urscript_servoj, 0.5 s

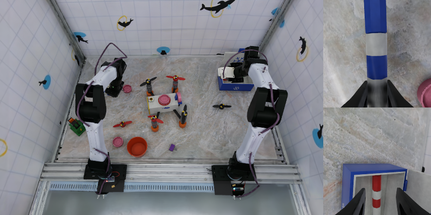R joints -9 115 95 -43 -21 -102, 493 -320 131, 48 28 -83, 85 8 52, 33. L joints -7 122 95 -61 -18 -77, 415 312 60, 7 31 -95, 95 -31 -3, 20. Camera -172 14 950, 49 2 -87, 1 -100 -2
servoj([-0.1508, 2.0098, 1.6643, -0.7456, -0.3746, -1.7868]) # right
rq_move(163) # right
servoj([-0.1277, 2.1207, 1.6580, -1.0678, -0.3199, -1.3475]) # left
rq_move(201) # left

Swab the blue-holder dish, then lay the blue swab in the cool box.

servoj([-0.0661, 1.8687, 1.5978, -0.8338, -0.5322, -1.8078]) # right
rq_move(148) # right
servoj([-0.1532, 1.9787, 1.5763, -1.0490, -0.2892, -1.1344]) # left
rq_move(255) # left
